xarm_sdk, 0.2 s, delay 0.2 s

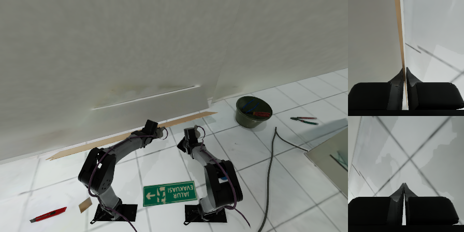R 357 -99 79, 61 24 -76, -36 -77 -53, 0. L 411 163 126, 65 27 -71, -67 -22 -71, 4. Camera -85 -64 895, 65 0 -76, 1 -100 1
right.set_servo_cartesian([356.7, -98.9, 79.3, -144.8, -22.1, -40.0])
right.set_gripper_position(0)
left.set_servo_cartesian([410.9, 162.5, 125.8, -134.9, 2.1, -69.5])
left.set_gripper_position(35)

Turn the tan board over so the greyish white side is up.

right.set_servo_cartesian([312.3, -95.2, 73.0, -151.6, -40.0, -9.4])
left.set_servo_cartesian([356.6, 141.7, 172.4, -150.5, 0.8, -70.0])
left.set_gripper_position(0)
